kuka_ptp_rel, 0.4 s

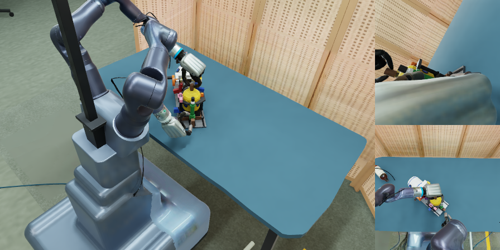R joints 126 -100 1 -108 76 55 -244, 305 -85 93, 99 -3 -12, -12 -47 -87, 45, tips -12 87 125, -27 124 149, -30 77 98, -43 78 81, -58 81 72. L joints -86 -70 3 -75 118 38 -38, 408 1 181, -23 -11 -97, 34 -94 2, 18, tips -3 93 113, 16 110 146, 17 78 90, 32 83 76, 51 85 69. Camera -399 -758 994, 52 50 -69, 70 -71 1

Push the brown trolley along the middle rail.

R: PTP_REL {A1 -1.39, A2 -0.86, A3 -1.57, A4 2.30, A5 -0.94, A6 -1.24, A7 -2.37}
R: GRIP(50.4)
L: GRIP(0.0)
